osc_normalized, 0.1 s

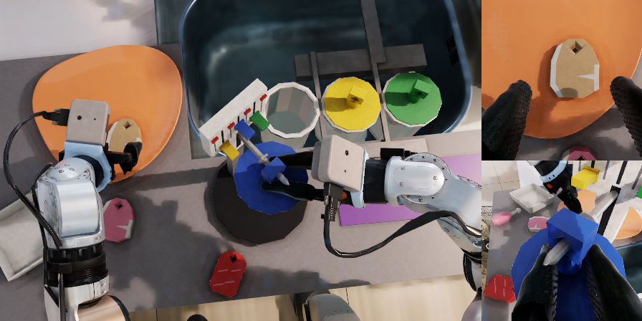R 290 -38 195, 39 85 -36, 91 -42 1, 19. L 424 169 78, 52 -22 -82, -39 -92 0, 65. Camera 163 45 803, 25 -7 -97, -28 -96 0

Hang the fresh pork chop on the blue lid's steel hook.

[0.000, 0.000, 0.000, 0.000, 0.000, 0.000, 0.80, -0.080, 0.023, -0.007, -0.017, -0.029, -0.024, -0.83]
